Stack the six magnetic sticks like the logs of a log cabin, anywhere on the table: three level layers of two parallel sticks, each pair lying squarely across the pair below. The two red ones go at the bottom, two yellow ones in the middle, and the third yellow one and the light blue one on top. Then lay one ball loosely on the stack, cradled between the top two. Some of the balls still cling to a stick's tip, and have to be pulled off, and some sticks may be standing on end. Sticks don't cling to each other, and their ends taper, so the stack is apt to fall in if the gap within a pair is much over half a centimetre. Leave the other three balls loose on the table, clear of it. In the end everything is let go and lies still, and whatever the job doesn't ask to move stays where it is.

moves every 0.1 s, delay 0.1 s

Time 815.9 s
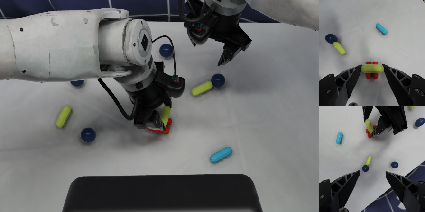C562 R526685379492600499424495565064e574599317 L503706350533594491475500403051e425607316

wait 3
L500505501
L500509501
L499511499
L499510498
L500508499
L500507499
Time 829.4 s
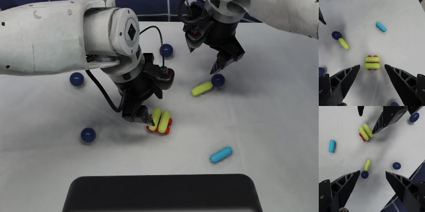C562 R523700377480598493446495584064e573605318 L497701351533594491475500403063e421604315

R499537487493513503500e496521499
R499511496498503500500
R498501500
hold
hold
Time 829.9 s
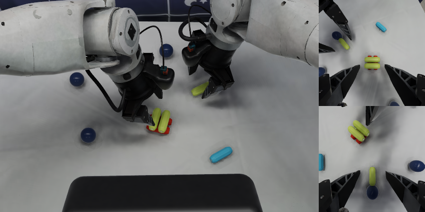C562 R523709374477597489456500590064e571613318 L497701351533594491475500403063e421604314

hold
R500507500500500500472
R500511500500500500472
R499513499500500500483
R499511499
R500509499
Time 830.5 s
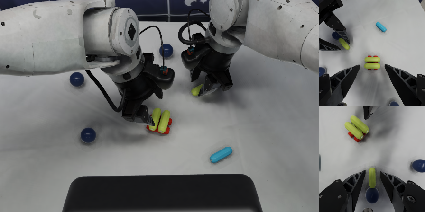C562 R523712374477597489457500590037e570615318 L497701351533594491475500403063e421604314

R500507499
R500506499
R499505500
R500504500
R500504500
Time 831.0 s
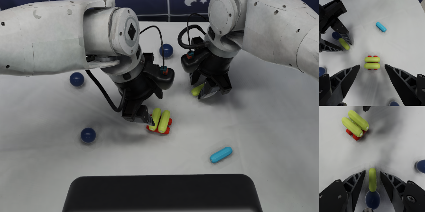C562 R522715374477597489457500590037e569617318 L497701351533594491475500403063e421604314

R500505500
R500503500
hold
hold
hold
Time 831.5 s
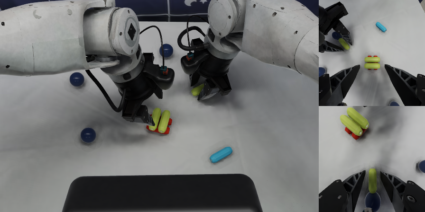C562 R523716374477597489457500590037e568618318 L497701351533594491475500403063e421604314

R500500500500499500464
R500500500500499500464
R500500500500500500477
R500500500500500500483
R500500500500500500483
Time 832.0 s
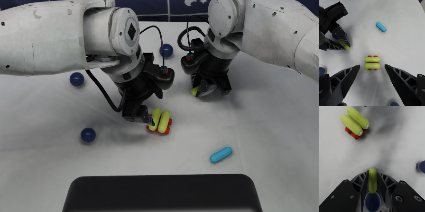C562 R522716374477597489456500590018e568617318 L497701351533594491475500403063e421604314

R500500500500500500483
R500487500
R500474500
R500464502
R501463503
R501463503
R501464503
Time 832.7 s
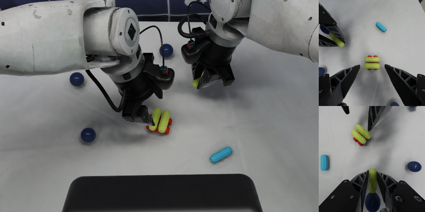C562 R522704373478597488456501590018e572611318 L497701351533594491475500403063e421604314

R500477503
R500490502
hold
hold
hold
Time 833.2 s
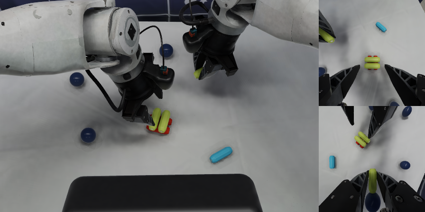C562 R522697374477597489456500590018e575607317 L497701351533594491475500403063e421604314

hold
R499500499499502501490e501501499
R497502497498506503490e503503499
R495506495495511506490e505506497
R493509492493516509490e507509496
R493510492491521511490e510511494
R495510491488524512490e512513493
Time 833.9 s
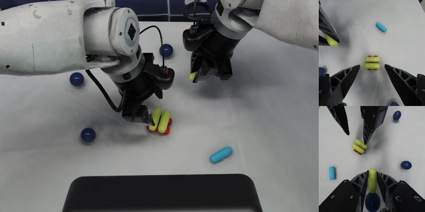C562 R519698371465593487473504596018e577609316 L497701351533594491475500403063e421604314

R497511492486527512490e513515492
R501512493484530512490e514516490
R504512493482532512490e515516489
R508512494481532511490e515516488
R511512495480531510490e515516487
